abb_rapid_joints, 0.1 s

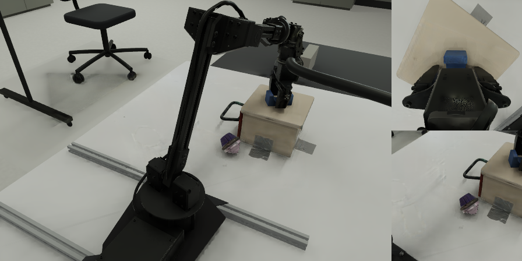R joints -11 18 -4 1 73 43, 367 -71 124, 2 1 -100, -82 -57 -2, 50. Camera -289 -205 497, 70 39 -60, 49 -87 1
MoveAbsJ [-10.8,18.1,-4.1,1.3,73.3,43.4], vmax, fine, tool0;
g_MoveTo 50.4;

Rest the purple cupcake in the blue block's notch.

MoveAbsJ [-10.8,17.8,-5.1,1.4,74.8,43.4], vmax, fine, tool0;
g_MoveTo 51.2;
